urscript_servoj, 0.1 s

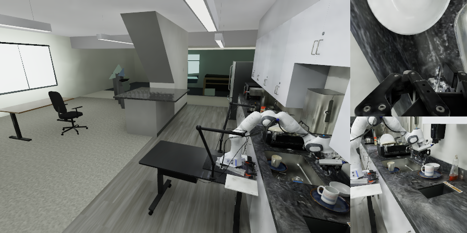R joints -22 33 14 -98 -3 151 -84, 756 -122 233, 37 3 -93, -89 31 -35, 44. Camera -16 -1718 1137, -34 88 -32, 93 36 0
servoj([-0.3890, 0.5765, 0.2371, -1.7032, -0.0500, 2.6422, -1.4576])
rq_move(127)

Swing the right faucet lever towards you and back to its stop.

servoj([-0.3932, 0.5592, 0.2441, -1.7192, -0.0431, 2.6359, -1.4557])
rq_move(126)
